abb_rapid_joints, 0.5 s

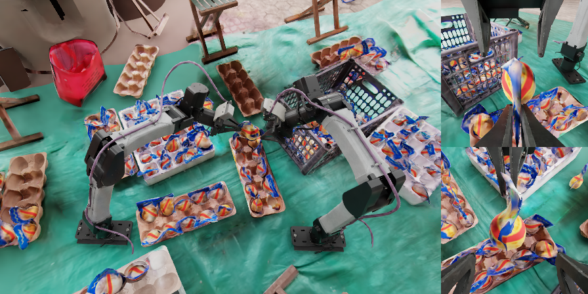R joints 21 95 98 -68 -35 -48, 314 -174 283, 11 66 -74, 98 -20 -3, 75. L joints -42 121 102 -7 55 21, 324 -80 264, -16 -95 -26, -99 16 2, 7. Camera -132 -14 966, 47 -1 -88, 3 -100 2
T_ROB_R: MoveAbsJ [21.1,95.1,97.9,-67.8,-35.3,-48.4], vmax, fine, tool0;
T_ROB_R: g_MoveTo 75.1;
T_ROB_L: MoveAbsJ [-42.3,121.3,101.9,-6.5,54.6,20.5], vmax, fine, tool0;
T_ROB_L: g_MoveTo 7.1;

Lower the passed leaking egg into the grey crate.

T_ROB_R: MoveAbsJ [26.1,94.8,93.0,-59.9,-33.1,-44.1], vmax, fine, tool0;
T_ROB_R: g_MoveTo 75.3;
T_ROB_L: g_MoveTo 4.2;
